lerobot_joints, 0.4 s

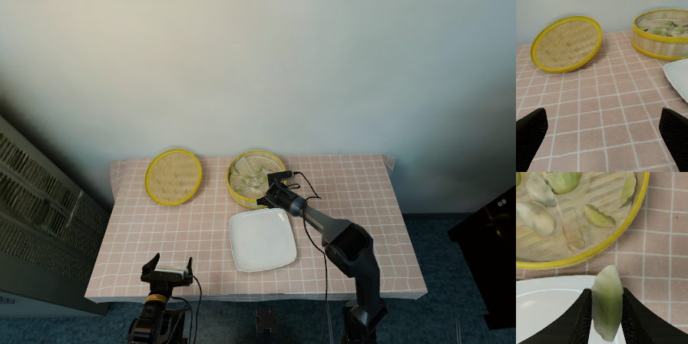R joints 39 115 -88 -21 54 44, 391 -62 107, 37 -6 -93, 8 -99 10, 23. L joints -5 -1 1 1 25 3, 171 283 139, 92 -5 -38, -10 -99 -11, 99. Camera -90 0 1005, 57 1 -82, -2 -100 -2
{"right_j1.pos": 38.7, "right_j2.pos": 114.5, "right_j3.pos": -87.6, "right_j4.pos": -21.2, "right_j5.pos": 53.8, "right_j6.pos": 44.1, "right_grip.pos": 23, "left_j1.pos": -5.4, "left_j2.pos": -1.2, "left_j3.pos": 1.0, "left_j4.pos": 0.8, "left_j5.pos": 25.4, "left_j6.pos": 3.2, "left_grip.pos": 100}

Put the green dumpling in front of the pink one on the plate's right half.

{"right_j1.pos": 43.6, "right_j2.pos": 104.2, "right_j3.pos": -70.3, "right_j4.pos": -26.7, "right_j5.pos": 42.2, "right_j6.pos": 49.4, "right_grip.pos": 19, "left_j1.pos": -5.4, "left_j2.pos": -1.2, "left_j3.pos": 1.0, "left_j4.pos": 0.8, "left_j5.pos": 25.4, "left_j6.pos": 3.2, "left_grip.pos": 100}
